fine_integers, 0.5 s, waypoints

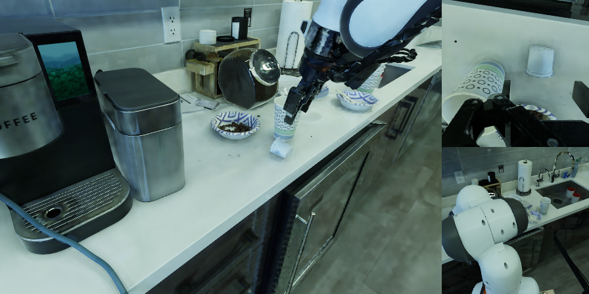R 509 131 128, 24 0 -97, -36 93 -9, 72. Camera 91 566 404, 74 -40 -55, -46 -89 2
50909,13139,12800,-5513,28517,-735,7172

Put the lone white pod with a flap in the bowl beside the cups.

51955,14313,10921,-5344,28268,-737,7182
